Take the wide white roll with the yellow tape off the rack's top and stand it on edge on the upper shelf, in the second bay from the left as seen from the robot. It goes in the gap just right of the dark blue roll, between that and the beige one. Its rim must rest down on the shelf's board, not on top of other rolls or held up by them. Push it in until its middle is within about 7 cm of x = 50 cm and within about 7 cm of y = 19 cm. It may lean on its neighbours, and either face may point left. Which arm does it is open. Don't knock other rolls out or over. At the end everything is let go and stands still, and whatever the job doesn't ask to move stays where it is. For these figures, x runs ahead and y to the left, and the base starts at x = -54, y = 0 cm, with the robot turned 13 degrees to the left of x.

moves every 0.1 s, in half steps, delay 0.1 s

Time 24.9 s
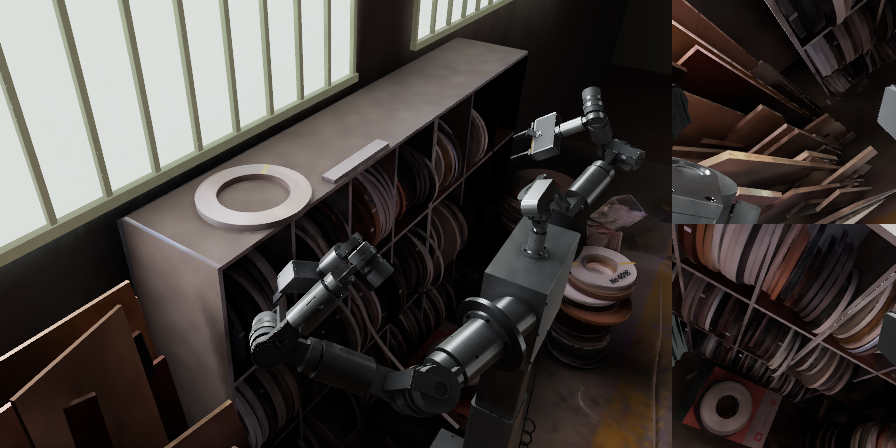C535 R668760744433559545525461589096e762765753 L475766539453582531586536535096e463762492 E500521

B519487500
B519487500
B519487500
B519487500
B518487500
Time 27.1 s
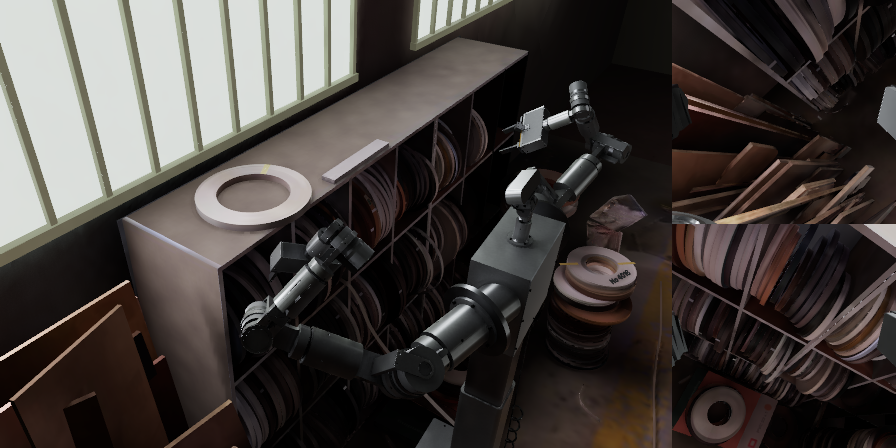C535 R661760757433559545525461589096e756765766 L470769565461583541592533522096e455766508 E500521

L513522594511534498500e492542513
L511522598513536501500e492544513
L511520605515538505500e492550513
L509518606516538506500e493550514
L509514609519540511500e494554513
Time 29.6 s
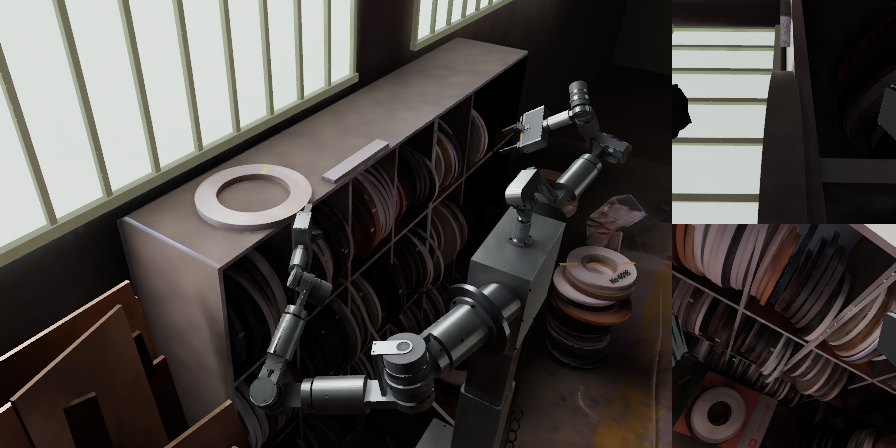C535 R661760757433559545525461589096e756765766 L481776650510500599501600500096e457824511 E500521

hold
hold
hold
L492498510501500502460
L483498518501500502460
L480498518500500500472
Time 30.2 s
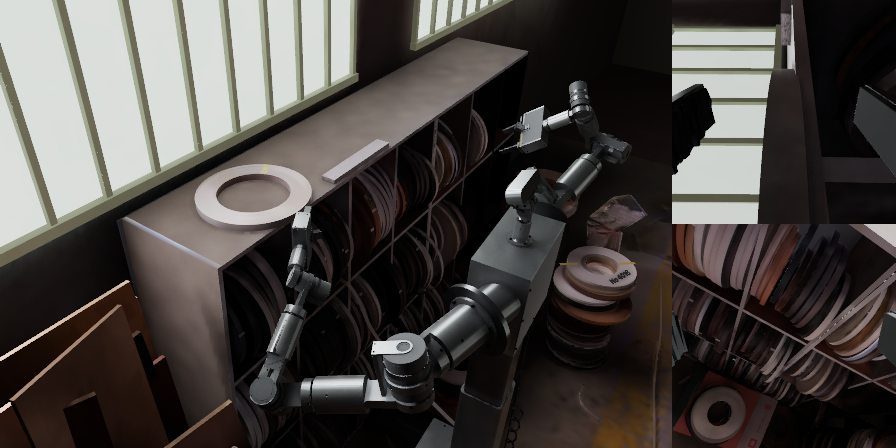C535 R661760757433559545525461589096e756765766 L480776651510500599500600500066e457824512 E500521

L480498518500500500484
L489498512500500500494
L489498512
L482498516
L480498518e501500516
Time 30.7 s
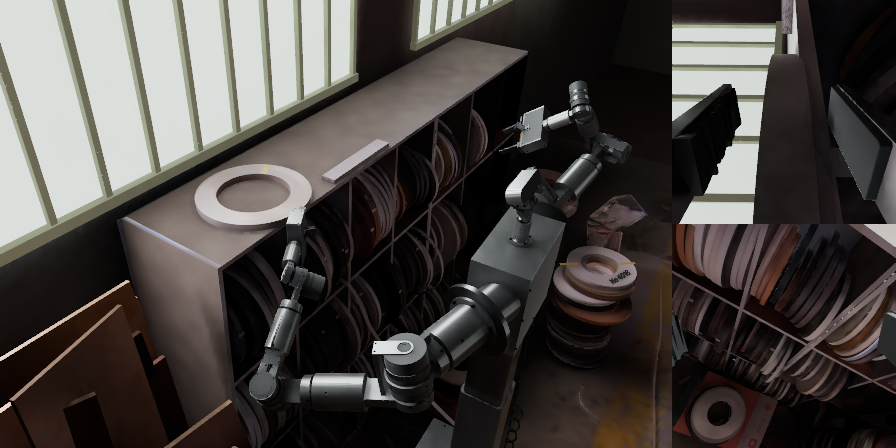C535 R661760757433559545525461589096e756765766 L476776656510500599500600500045e456822514 E500521

L481498519e502500518
L489500512
L496500505501500502460
L500500500501500502460
L500498500500500500478
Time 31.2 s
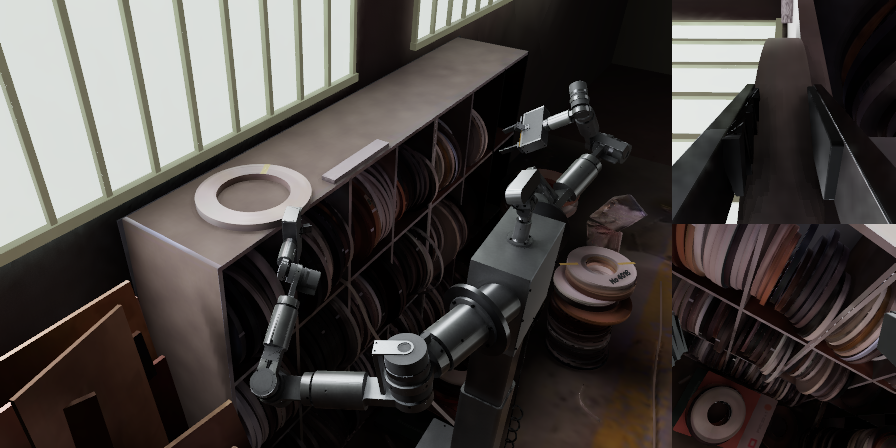C535 R661760757433559545525461589096e756765766 L472776659510500599500600500022e456821516 E500521

L500498500500500500478
L500498500500500500478
L509498492
L519498485
L523500485
L523500485
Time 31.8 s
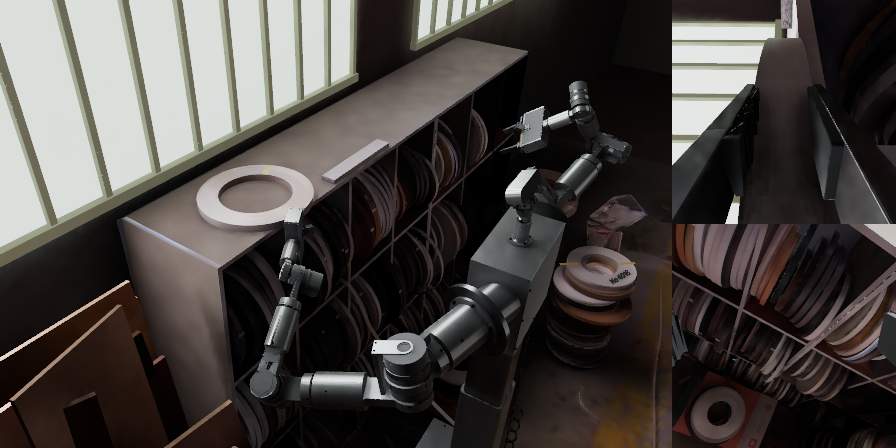C535 R661760757433559545525461589096e756765766 L475776657510500599500600500022e457822516 E500521

L520500487
L518500488
L517500486
L511498491
L503498498500500500517e504510507
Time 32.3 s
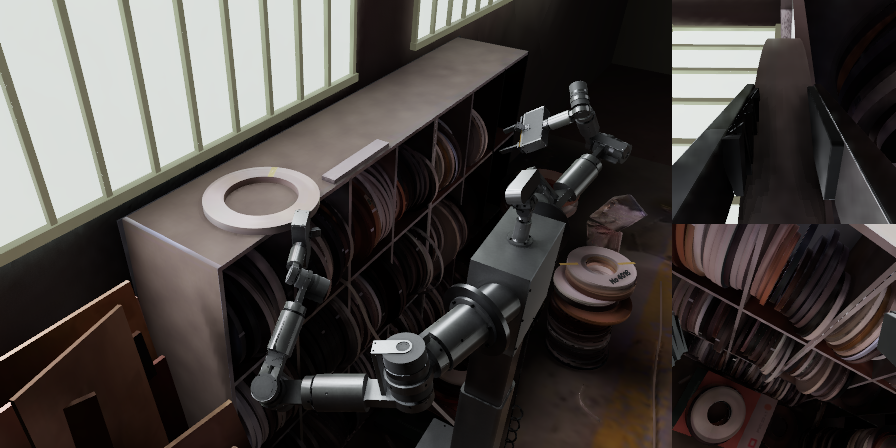C535 R661760757433559545525461589096e756765766 L480776654510500599500600500022e457825515 E500521

L500500500500500500517e504508507
L501500502500500500508
hold
hold
hold
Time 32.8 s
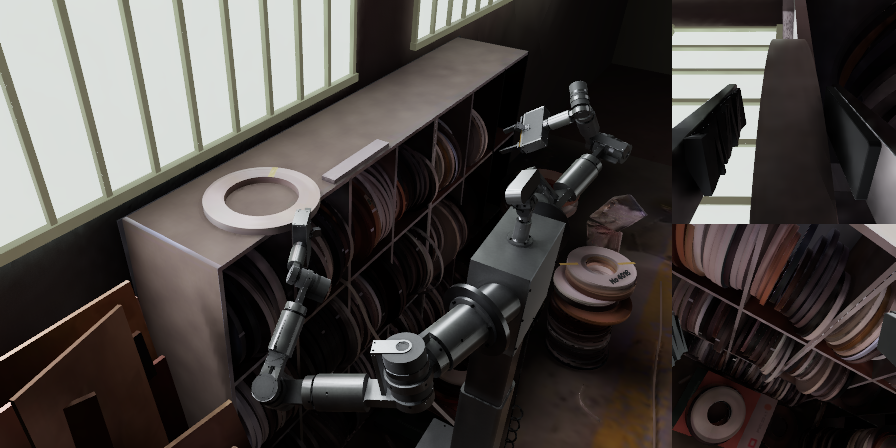C535 R661760757433559545525461589096e756765766 L480775653510500599500600500040e457825516 E500521

L496502505
L493502512
L493500512
L493500512
L493500512
L494500509
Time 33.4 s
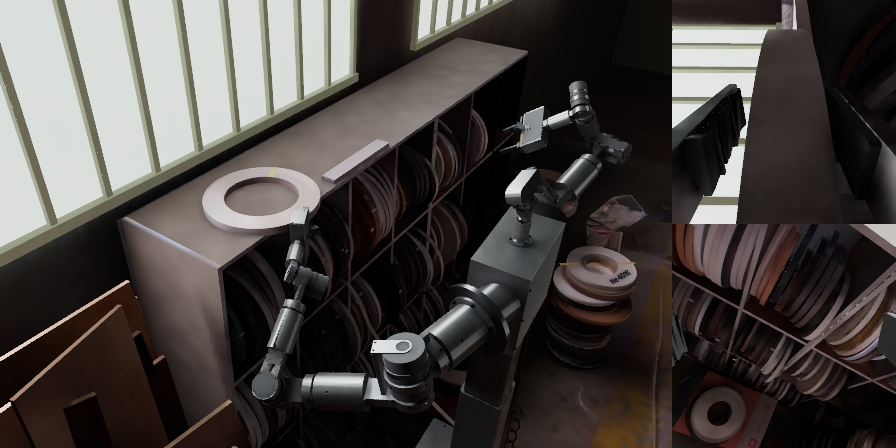C535 R661760757433559545525461589096e756765766 L478775656510500599500600500040e458825517 E500521

L495500508
L497500507
L497500507
L497500507e505508511
L496500505e505508511
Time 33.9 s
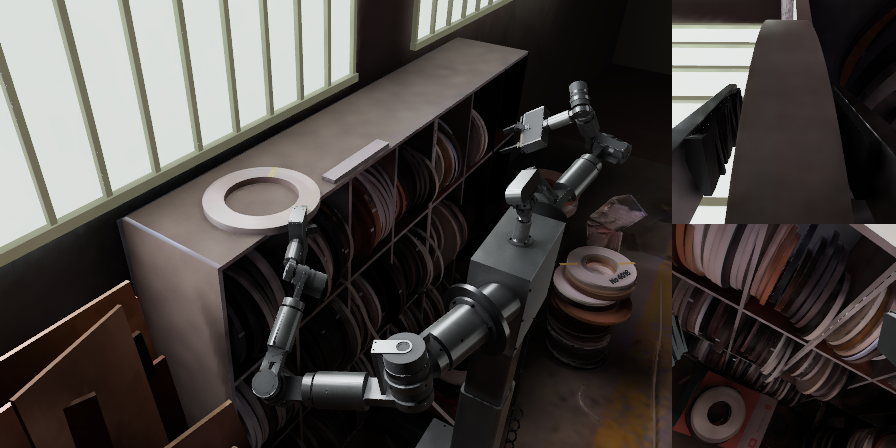C535 R661760757433559545525461589096e756765766 L477775658510500599500600500040e458824518 E500521

L496500505
L498500504
L499500506
L499500506
L498500504
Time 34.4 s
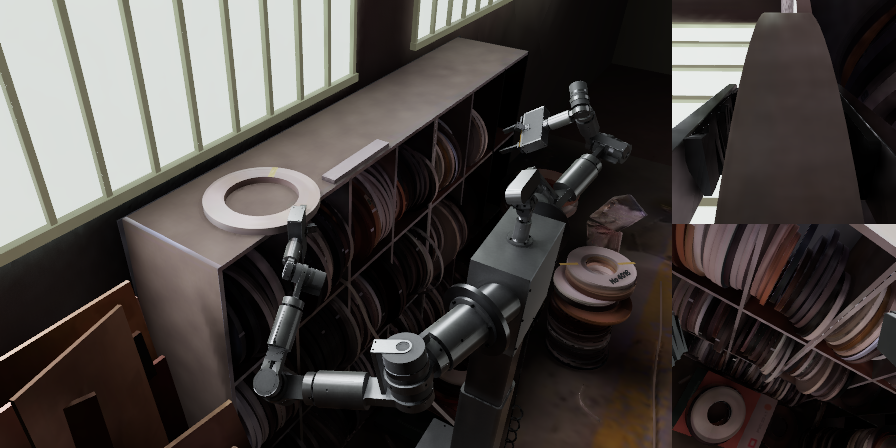C535 R661760757433559545525461589096e756765766 L476776659510500599500600500040e458825520 E500521

L498500504
L498500504
L498500504
L498500504
L498500504
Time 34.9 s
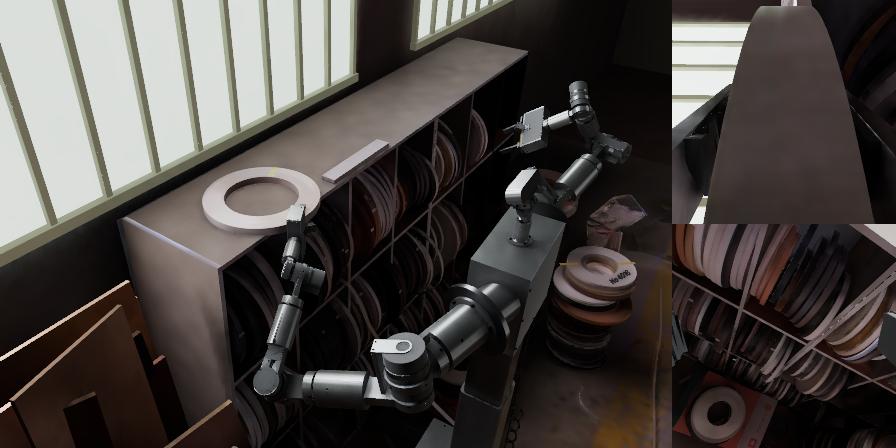C535 R661760757433559545525461589096e756765766 L476776660510500599500600500040e458825520 E500521

L498498504
hold
L501500502500500500460e504508507
L501500502500500500460e504508507
L500498500501500502479
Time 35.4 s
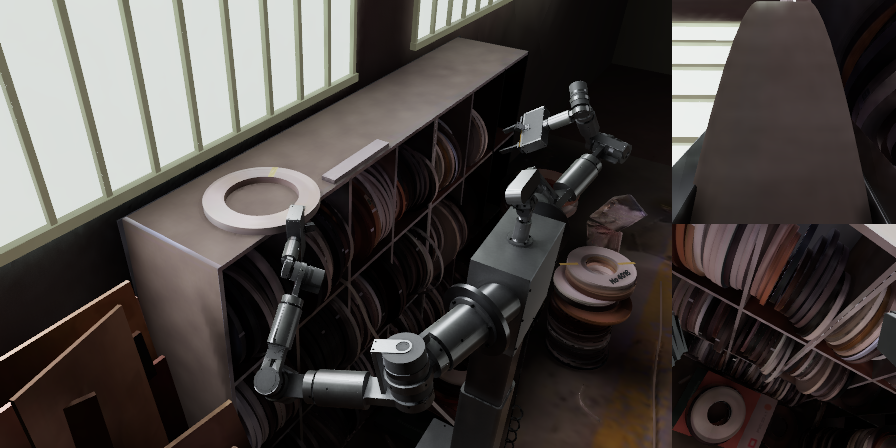C535 R661760757433559545525461589096e756765766 L475776661510500599500600500022e458825521 E500521

L500500500501500502478
L500500500500500500478
hold
hold
hold
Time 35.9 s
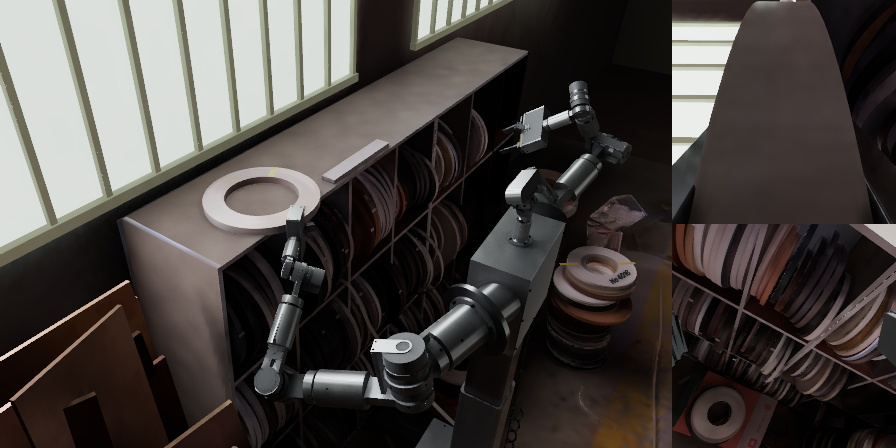C535 R661760757433559545525461589096e756765766 L475776661510500599500600500022e458824522 E500521

hold
L500488500499500498490
L500478500497500495490
L502464499495500492490
L503454498491500489490
L507450496492500488490
L508448495493500486490
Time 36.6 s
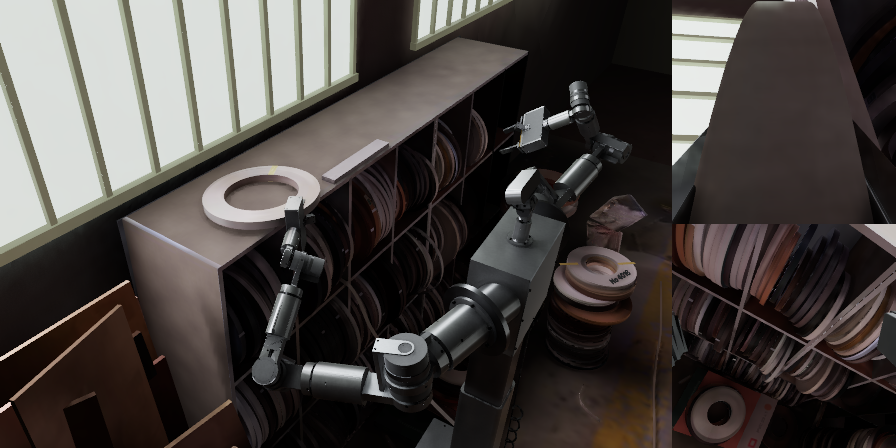C535 R661760757433559545525461589096e756765766 L476768661510505599507600494022e457817525 E500521

L508448495491500487490
L510448493491500487490
L512448492491500487490
L513448491491500487490
L515448490491500487490
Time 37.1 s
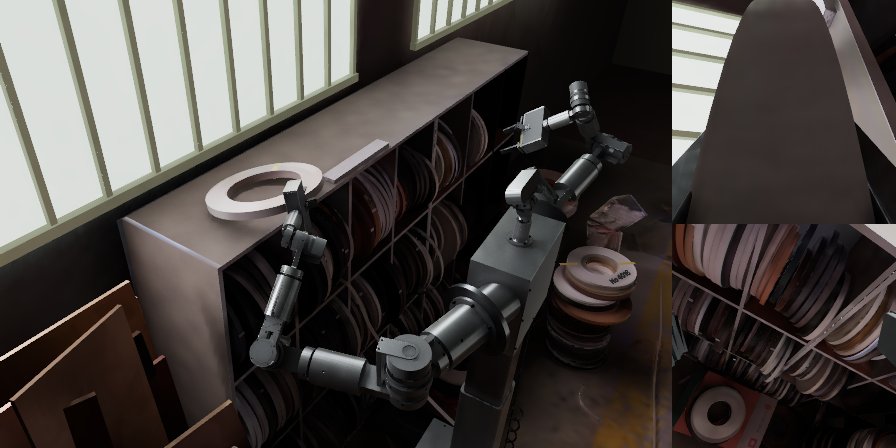C535 R661760757433559545525461589096e756765766 L478755659511513599519597486022e456804530 E500521

L517448489493500486490
L517450489494500487490
L517450489492500488490
L518452491491500487490
L518450491491498487490
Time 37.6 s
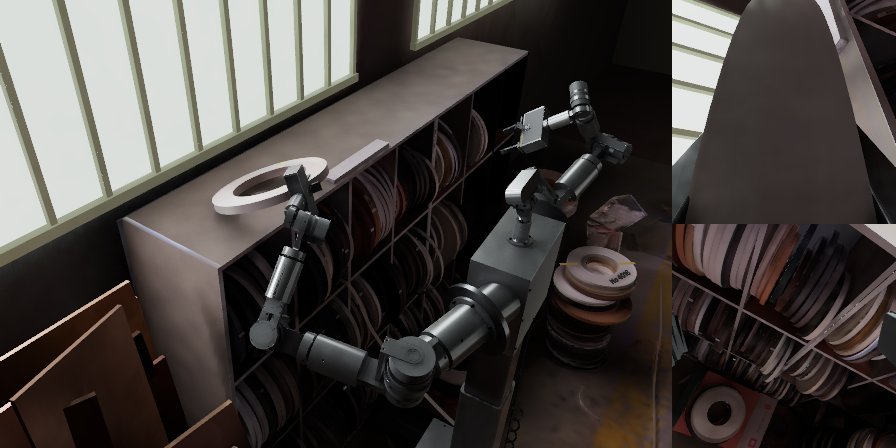C535 R661760757433559545525461589096e756765766 L482742656513519597530593478022e457790534 E500521

L520450490491498487490
L522452490492500488490
L522452490492500488490
L521452491491498487490
L521452491491498487490
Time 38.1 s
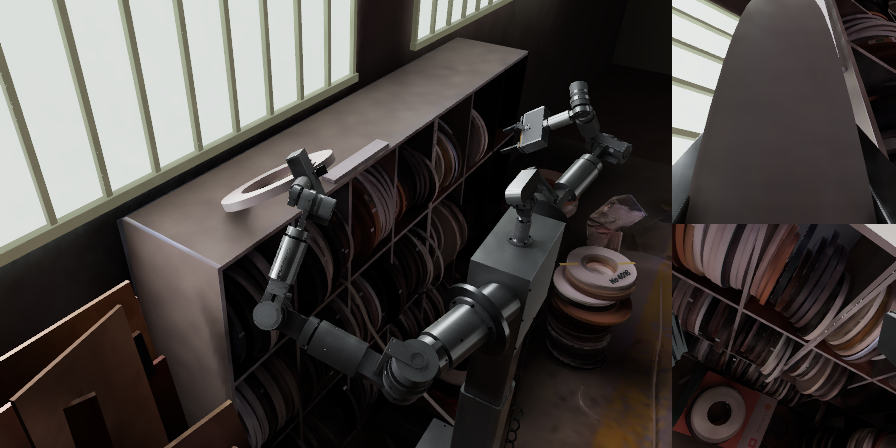C535 R661760757433559545525461589096e756765766 L487730654515526595542586470022e460776538 E500521

L523452492491498487490
L524454494491498487490
L524454494491496487490
L524454496491496487490
L525454498491496487490
